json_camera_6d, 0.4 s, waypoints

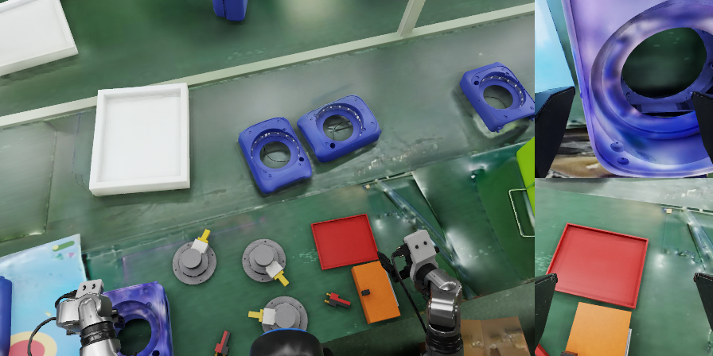R 298 160 983, -33 -38 86, 91 -37 19, 82. L -371 342 976, 6 45 89, 99 -16 1, 72. Camera 1167, 0 -42 -91
{"right": {"position": [0.298, 0.160, 0.983], "rotation": [-0.244, -0.847, -0.472, 0.911, -0.367, 0.188], "gripper": 0.082}, "left": {"position": [-0.371, 0.342, 0.976], "rotation": [-0.144, -0.879, 0.455, 0.988, -0.155, 0.013], "gripper": 0.072}}

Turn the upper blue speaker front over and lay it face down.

{"right": {"position": [0.298, 0.160, 0.983], "rotation": [-0.244, -0.847, -0.472, 0.911, -0.367, 0.188], "gripper": 0.082}, "left": {"position": [-0.387, 0.361, 0.971], "rotation": [-0.215, -0.834, 0.509, 0.976, -0.200, 0.086], "gripper": 0.071}}
